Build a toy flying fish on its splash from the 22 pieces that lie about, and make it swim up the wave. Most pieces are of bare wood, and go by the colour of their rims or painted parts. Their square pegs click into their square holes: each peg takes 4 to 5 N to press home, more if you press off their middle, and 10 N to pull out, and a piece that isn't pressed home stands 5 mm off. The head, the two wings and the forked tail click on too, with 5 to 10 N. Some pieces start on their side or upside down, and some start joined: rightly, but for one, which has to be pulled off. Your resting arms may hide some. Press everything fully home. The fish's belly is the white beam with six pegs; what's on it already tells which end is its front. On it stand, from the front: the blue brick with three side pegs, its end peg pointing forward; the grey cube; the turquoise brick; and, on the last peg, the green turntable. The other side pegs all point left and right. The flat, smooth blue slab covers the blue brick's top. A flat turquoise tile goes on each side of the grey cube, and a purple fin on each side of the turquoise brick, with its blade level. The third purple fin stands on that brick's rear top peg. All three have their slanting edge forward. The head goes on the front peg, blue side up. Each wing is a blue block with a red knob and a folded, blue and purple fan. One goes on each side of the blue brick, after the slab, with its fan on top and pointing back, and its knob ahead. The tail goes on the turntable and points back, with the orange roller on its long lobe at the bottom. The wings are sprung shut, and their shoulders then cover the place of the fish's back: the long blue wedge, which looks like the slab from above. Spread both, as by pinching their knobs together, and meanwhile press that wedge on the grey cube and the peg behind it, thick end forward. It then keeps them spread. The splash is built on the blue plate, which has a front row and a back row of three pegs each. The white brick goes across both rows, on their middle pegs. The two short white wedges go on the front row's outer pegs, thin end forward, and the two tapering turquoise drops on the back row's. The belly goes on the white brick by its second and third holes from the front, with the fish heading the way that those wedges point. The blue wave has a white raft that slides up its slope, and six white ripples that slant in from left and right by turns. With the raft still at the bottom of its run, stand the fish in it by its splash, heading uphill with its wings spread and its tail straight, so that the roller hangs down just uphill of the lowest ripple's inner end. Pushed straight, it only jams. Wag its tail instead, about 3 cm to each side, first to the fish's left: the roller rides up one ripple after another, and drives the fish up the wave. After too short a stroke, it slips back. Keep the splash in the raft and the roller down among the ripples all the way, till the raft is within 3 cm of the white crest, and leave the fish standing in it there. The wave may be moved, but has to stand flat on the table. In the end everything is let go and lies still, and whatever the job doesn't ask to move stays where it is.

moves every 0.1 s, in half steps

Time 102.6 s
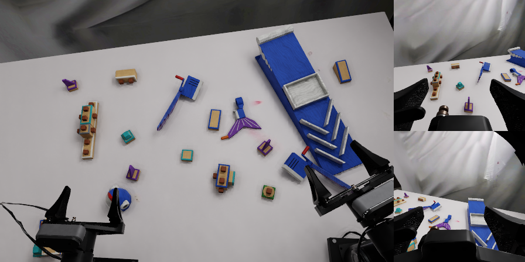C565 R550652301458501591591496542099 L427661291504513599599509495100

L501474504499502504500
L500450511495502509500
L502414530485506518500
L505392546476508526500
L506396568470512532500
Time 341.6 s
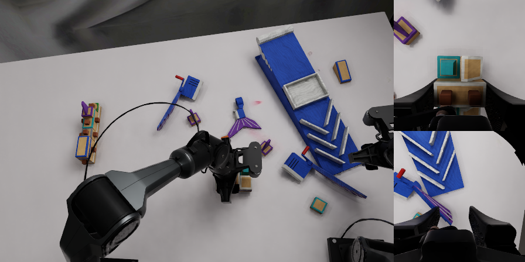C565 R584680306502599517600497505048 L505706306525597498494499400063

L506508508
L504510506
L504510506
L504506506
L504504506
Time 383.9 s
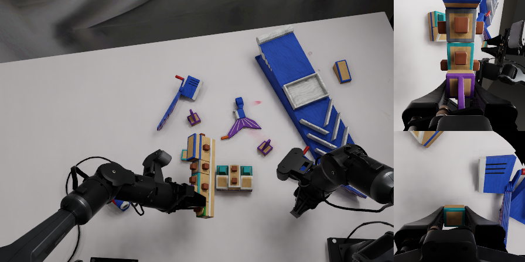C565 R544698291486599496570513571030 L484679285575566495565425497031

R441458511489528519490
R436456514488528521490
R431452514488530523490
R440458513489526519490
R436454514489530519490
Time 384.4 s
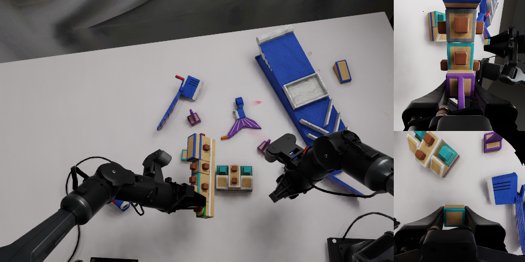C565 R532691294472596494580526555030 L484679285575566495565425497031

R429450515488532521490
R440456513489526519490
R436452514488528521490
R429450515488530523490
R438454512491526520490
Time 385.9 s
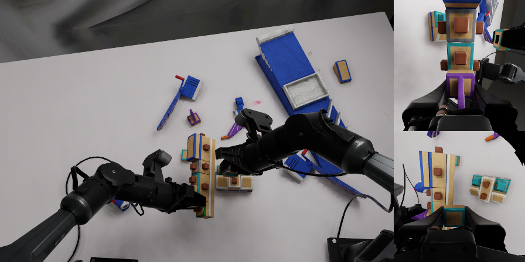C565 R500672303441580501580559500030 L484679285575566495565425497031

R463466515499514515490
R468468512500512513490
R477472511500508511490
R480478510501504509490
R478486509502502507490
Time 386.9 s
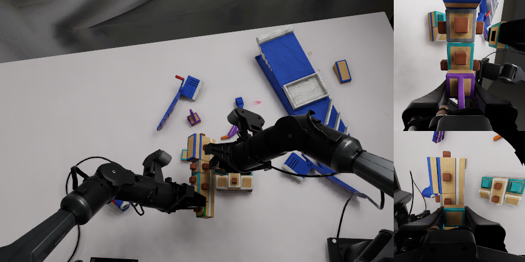C565 R494672304438578503578562494030 L484679285575566495565425497031

R489478507502502507490
R489480507502502507490
R489480507502500505490
R489480507502500505490
R489480507502500505490
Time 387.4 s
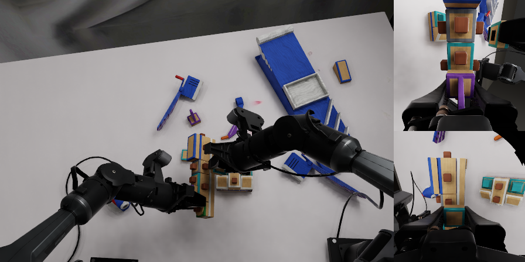C565 R494672304437578503578563493030 L484679285575566495565425497031

R492480506504500506490
R492480506502500505490
R492480506502500505490
R492480504502500505490
R492480504502500505490
R492480504502500505490
R492480504502500505490
R487480508504500508490
R481484510504500508490
R481490512504498508490
R481494512504498508490
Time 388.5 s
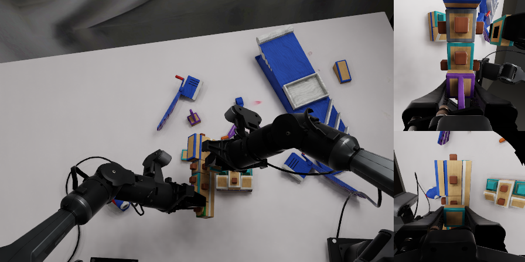C565 R492671306435576504576565494030 L484679285575566495565425497031

R486496510504498506490
R491494507
R496494505
R497494503
R497494503
R497494503
R497494503
R497494503
R497494503
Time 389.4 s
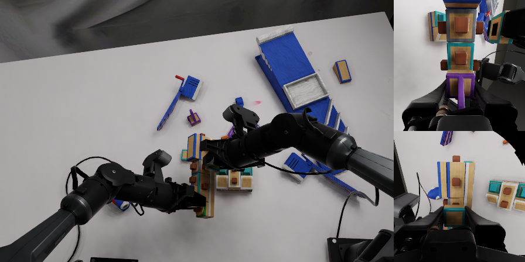C565 R491671306434575504575566495030 L484679285575566495565425497031

R497494503
R497496503
hold
hold
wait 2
R499504497499502497490
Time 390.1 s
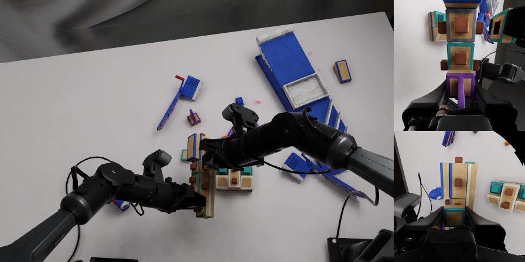C565 R490670307434575505574567496030 L484679285575566495565425497031

R498510493497504497490
R498510493497504497490
R502508494
R504508495
R505510498
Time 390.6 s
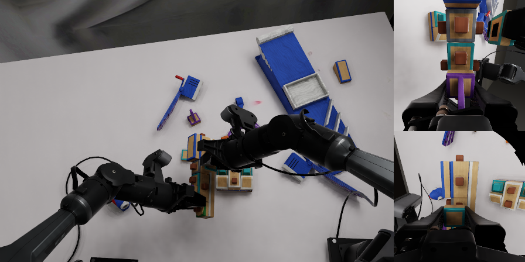C565 R489670306434575505574567494030 L484679285575566495565425497031

R505508498
R505508498
R505508498
R505508498
R505508498
R505508498
R503506497
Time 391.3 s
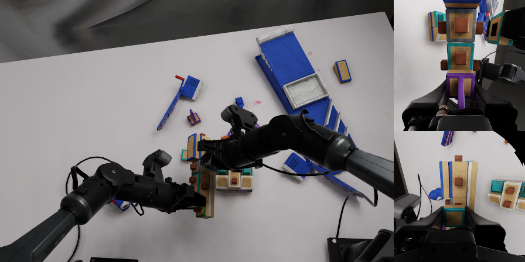C565 R489671306434575505575566494030 L484679285575566495565425497031

R503506497
R503506497
R503504497
R503504497
R503506497
R503506497
R503504497
R503504497
R503504497
R502508501
R503512503500496500490
R501514503
R497512501
R497506501
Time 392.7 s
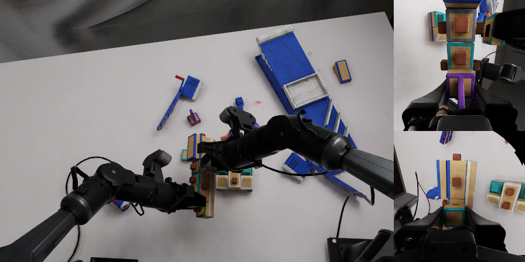C565 R489673306435576504575565496030 L484679285575566495565425497031

hold
hold
hold
R497502503
R496504505
R494506504
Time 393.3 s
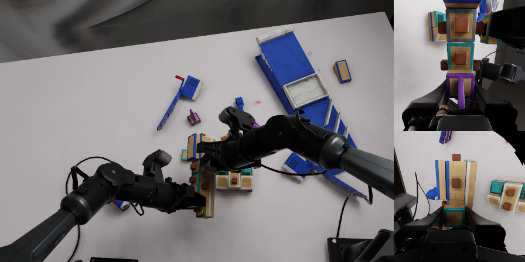C565 R489674306435576504575566495030 L484679285575566495565425497031

R494504504
R492502504
R493502502
R495500502
R495498502
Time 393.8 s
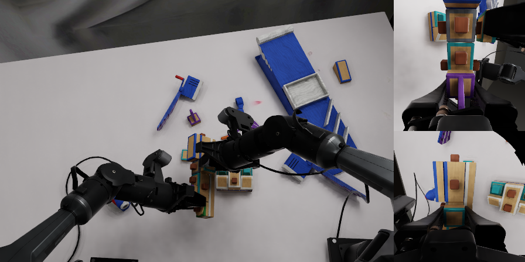C565 R488675307435576504575565495030 L484679285575566495565425497031

R497498503
R497498503
R497496503
R497496503
R497496503
R497496503
R497496503
R497496503
R497496501
R497496501
hold
R497500501500502500490 L502498501501500498490
R496504501 L504494499
R494506500498502499490 L504492499503502497490
R494508498 L507490498
R492510497 L509488499503504497490
R491512495496500499490 L511484498504504495490
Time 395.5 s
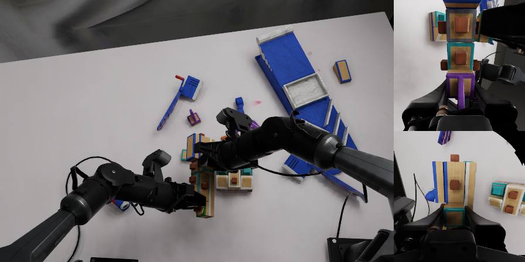C565 R487675307435576504575565495030 L484679285575566495566425499031

R493512495 L511486498506506496490
R496508494 L511486500506506496490
R495506496 L511486500506506496490
R495506496 L511486500506506494490
R497506497 L509486499508506494490
R498506495 L510486497508508496490
R498506495 L511486500508508496490
R498506495 L511486500506506494490
R498506495 L511484500506506494490
R498506495 L509486499508508494490
R498506495 L510486497506508494490
R498506495 L511486498506506494490
R497506497 L511484500508506494490
R497504497 L511484500508508494490
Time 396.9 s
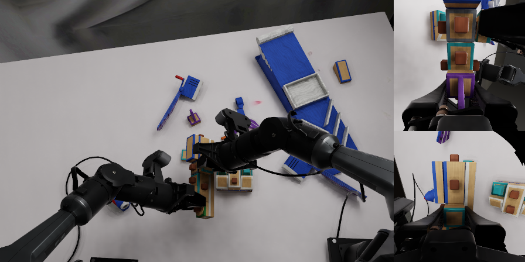C565 R487676307435576504576565494030 L484680285575566495566425500031

L511484500508508494490
L511482500508508494490
L513482500508508494490
R499502497498498499490 L515480501509508493490
R499502496497496501490 L515478499509508493490
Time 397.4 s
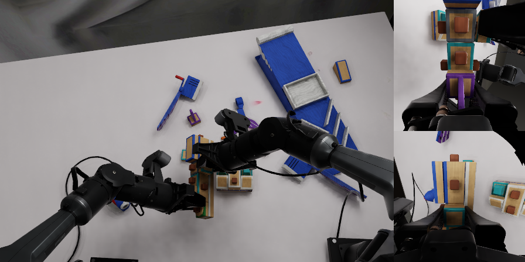C565 R486677307435576503576565494030 L483680285575566495567425500031

R499504496496496501490 L517476500509508493490
R499504496495496502490 L520474498510510491490
R502506501492494504490 L522470499510510489490
R502508505490492505490 L523466500512512489490
R504508508492492504490 L524464498512512489490
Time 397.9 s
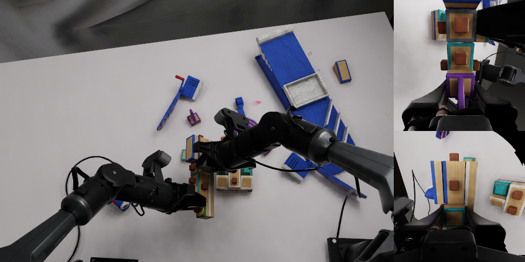C565 R486677307433574498574567494030 L484680285574567495567426502031

R502506505495496502490 L524466498512512489490
R503506503 L522466497513514488490
R503502499501502498490 L518470498515514488490
R502498494504504495490 L516474497514514490490
R503496492506506496490 L514476496514514490490
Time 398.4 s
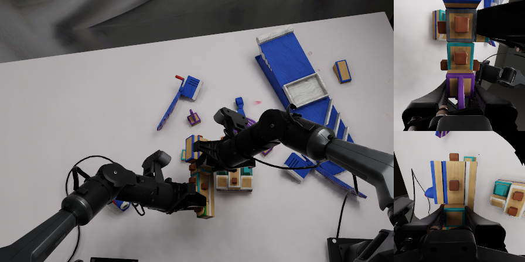C565 R486678307433574497574567494030 L484680285574567495567426503031

R502496494506504496490 L515474499514514490490
R502496494 L515474499512512489490
R502498494 L515474499512512489490
R502498494 L515474499510512489490
R502498494 L515474499510510489490
